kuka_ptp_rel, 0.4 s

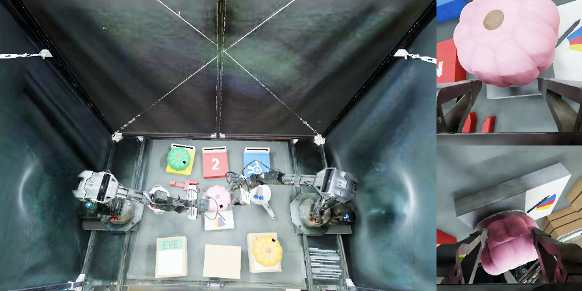R joints -25 2 43 81 30 -83, 58 -63 88, -24 69 -68, -94 2 35, 63. L joints -4 0 41 66 20 -56, 49 58 88, 28 -61 -74, -94 -2 -34, 65. Camera -227 4 1244, 44 0 -90, 1 -100 1

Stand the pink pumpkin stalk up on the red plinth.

R: PTP_REL {A1 -0.44, A2 -1.83, A3 -0.39, A4 -3.91, A5 0.73, A6 4.21}
R: GRIP(62.1)
L: PTP_REL {A1 -0.79, A2 -1.74, A3 -0.41, A4 -4.21, A5 1.86, A6 4.14}
